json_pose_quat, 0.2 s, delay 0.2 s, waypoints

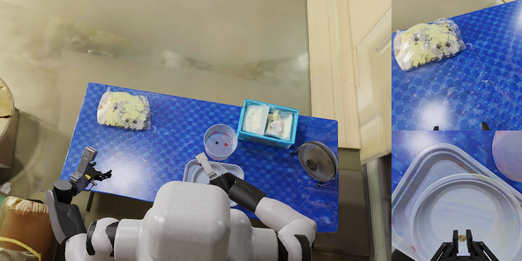R 251 -51 71, 15 9 -98, 50 -87 -1, 12. L 269 421 174, 53 -22 -82, -41 -91 -1, 70. Camera 16 5 1548, 31 2 -95, 7 -100 0
{"right": {"position": [0.251, -0.051, 0.071], "rotation": [0.025, -0.963, -0.256, -0.083], "gripper": 0.012}, "left": {"position": [0.269, 0.421, 0.174], "rotation": [0.057, 0.932, -0.201, 0.295], "gripper": 0.070}}

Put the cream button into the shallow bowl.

{"right": {"position": [0.257, -0.049, 0.041], "rotation": [0.022, -0.962, -0.257, -0.084], "gripper": 0.025}}
